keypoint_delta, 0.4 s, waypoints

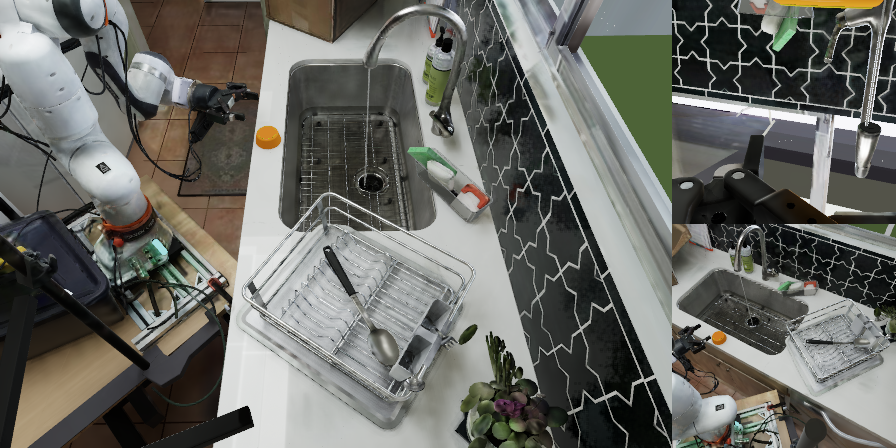R -236 787 939, 95 -2 -30, 30 1 95, 88. Camera 1127, 0 82 57, 100 0 0

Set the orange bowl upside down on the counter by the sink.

R497498493498502495501506504
